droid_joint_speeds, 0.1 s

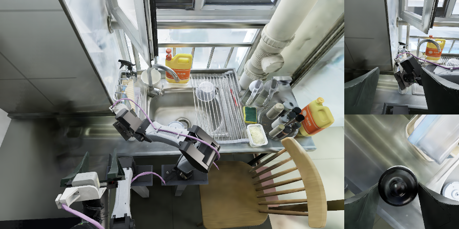R joints 57 77 44 -13 10 9, 204 141 93, 51 49 -71, 69 -72 1, 62. L joints 6 19 107 -78 0 0, -38 131 459, 98 9 18, 10 -100 0, 70. Camera -193 -47 962, 48 -3 -88, -3 -100 2

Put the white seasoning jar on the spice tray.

[-0.01, -0.14, 0.27, -0.26, -0.01, -0.01, 0.75, 0.00, 0.00, 0.00, 0.00, 0.00, 0.00, 0.18]
